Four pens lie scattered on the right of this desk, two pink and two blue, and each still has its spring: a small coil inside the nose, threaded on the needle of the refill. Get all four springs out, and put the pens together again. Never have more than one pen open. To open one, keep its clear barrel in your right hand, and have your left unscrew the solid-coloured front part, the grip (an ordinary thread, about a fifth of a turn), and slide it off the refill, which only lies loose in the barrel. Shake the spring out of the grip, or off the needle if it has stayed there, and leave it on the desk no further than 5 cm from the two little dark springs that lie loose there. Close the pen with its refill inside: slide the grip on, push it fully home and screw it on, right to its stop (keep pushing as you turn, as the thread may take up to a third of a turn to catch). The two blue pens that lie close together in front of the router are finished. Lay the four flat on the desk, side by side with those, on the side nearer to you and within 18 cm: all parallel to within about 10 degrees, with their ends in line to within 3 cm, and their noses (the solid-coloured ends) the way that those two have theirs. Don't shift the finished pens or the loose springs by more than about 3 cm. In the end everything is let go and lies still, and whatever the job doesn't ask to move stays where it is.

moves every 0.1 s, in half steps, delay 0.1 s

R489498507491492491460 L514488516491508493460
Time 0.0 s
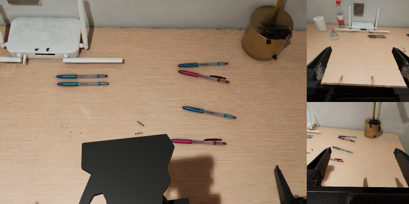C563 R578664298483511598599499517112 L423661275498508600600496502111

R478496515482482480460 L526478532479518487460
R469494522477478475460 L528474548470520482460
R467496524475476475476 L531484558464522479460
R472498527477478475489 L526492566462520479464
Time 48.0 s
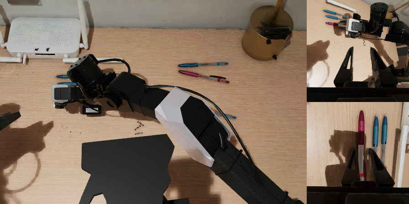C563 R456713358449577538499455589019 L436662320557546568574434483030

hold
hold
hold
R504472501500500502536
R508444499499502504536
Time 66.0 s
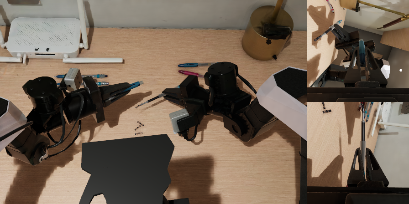C563 R511697349424552540470418549008 L491673342588508547497403522011

R486518484505500489493 L498498500553506529491
R488512484505498493493 L500500500536504519491
R490514487503496490493 L500500500538504519491
R491514491506498487493 L502502500549506526491
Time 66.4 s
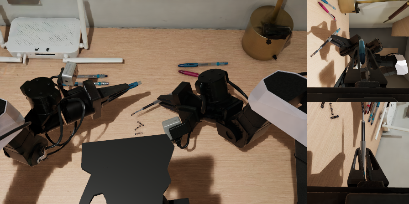C563 R509699347428554542466418547008 L491672342588508547512401494011

R489510491505498491493 L502502500534504518491
R489508493507498489493 L500502500532502518491
R493510493510500481493 L500502500543504524491
R489510491508498481493 L502502500539504523491
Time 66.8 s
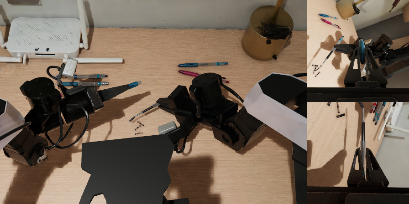C563 R509702346435560546457421543008 L491672342588508547529413460011

R489508493513498477493 L502504500545504526491
R494508499518498470493 L502504500557506531491
R493504495511498479493 L502502500562506534491
R490498497505498495493 L502502500562506534491
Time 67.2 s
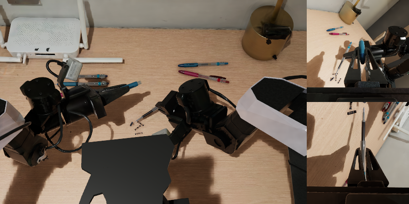C563 R508705345445567550443426536008 L491672342588508547543444429011

R494494499 L502502500536504519491
R498496500 L502502500507500505491
R498498500
hold
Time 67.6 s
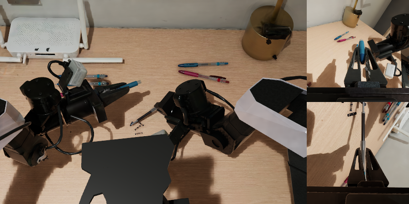C563 R508704345445566551443426536008 L491672342588508547546460421010

hold
L500504500
hold
R498496500492500513493
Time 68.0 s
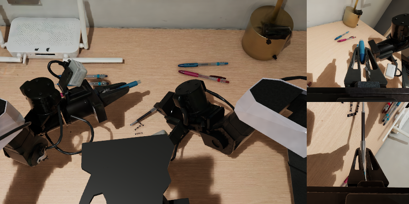C563 R508704345445566551443426535008 L491672342588508547546460421010

R500492500485500526493
R509488507482502532493
R517490510482504530493
R526482519482502530493
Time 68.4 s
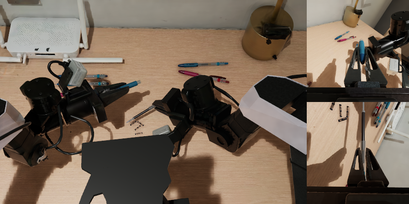C563 R507700345432558544459419542008 L491672342588508547546460421010

R533476524482502530493
R547468540485504524493
R551462547490504517493
R545462546494504513493
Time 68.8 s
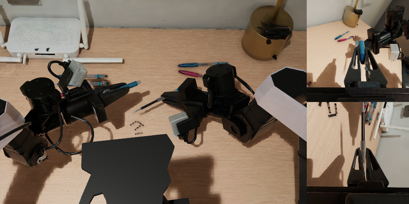C563 R512696349423551538471419550008 L491672342588508547546460421010

R541456543495504511493 L504500502
R540456537495502507493 L508500503
R532458534497502506493 L508500503
R523458525 L509500505
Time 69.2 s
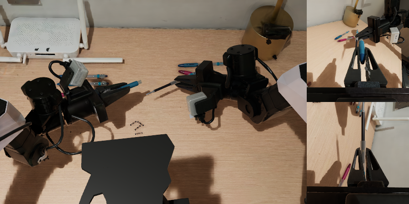C563 R520687357420547537478419554008 L491672343588508547546460421010

R516462518499502504493 L509502505
R512468514 L507502505
R509472509 L508502503
R505478505 L507502505
